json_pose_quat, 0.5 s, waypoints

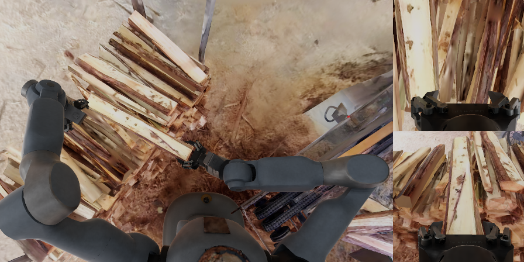R 362 128 970, 35 69 -63, 89 -45 0, 75. L 469 541 1016, 8 16 -98, -89 46 0, 93. Camera 220 59 1937, 23 1 -97, 4 -100 0
{"right": {"position": [0.362, 0.128, 0.970], "rotation": [0.224, -0.769, -0.474, -0.365], "gripper": 0.075}, "left": {"position": [0.469, 0.541, 1.016], "rotation": [0.077, -0.515, 0.852, 0.049], "gripper": 0.093}}

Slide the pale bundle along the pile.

{"right": {"position": [0.358, 0.125, 0.966], "rotation": [0.222, -0.772, -0.475, -0.359], "gripper": 0.035}, "left": {"position": [0.539, 0.476, 1.014], "rotation": [0.074, -0.524, 0.847, 0.046], "gripper": 0.094}}
